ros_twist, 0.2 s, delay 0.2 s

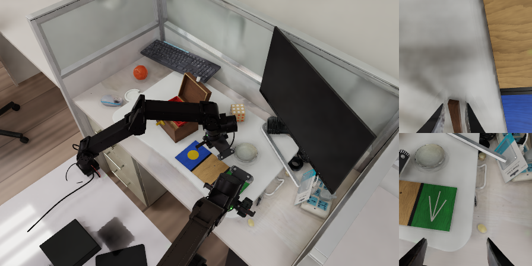R 250 -258 152, 70 10 -71, 14 -99 0, 63. L 429 -7 16, 26 10 -96, -94 25 -23, 23. Camera -150 -491 1063, 43 43 -79, 71 -70 0

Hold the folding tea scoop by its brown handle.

right_twist: {linear: {x: 0.000, y: 0.000, z: 0.000}, angular: {x: 0.00, y: 0.00, z: 0.00}}
right_gripper: {position: 0.064}
left_twist: {linear: {x: 0.001, y: -0.001, z: -0.002}, angular: {x: 0.00, y: 0.00, z: 0.02}}
left_gripper: {position: 0.000}
